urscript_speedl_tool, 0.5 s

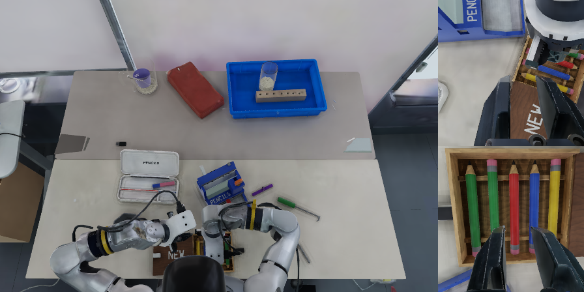R -20 980 115, -3 95 -31, -100 -5 -6, 21. L -86 898 149, 53 82 21, 39 -1 -92, 21. Camera 1039, 0 91 42, 100 0 0

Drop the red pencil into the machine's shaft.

speedl(in_tool([-0.001, -0.002, 0.040, 0.00, 0.01, 0.00]), a=5) # right
rq_move(211) # right
speedl(in_tool([0.000, 0.000, 0.000, 0.00, 0.00, 0.00]), a=5) # left
rq_move(194) # left
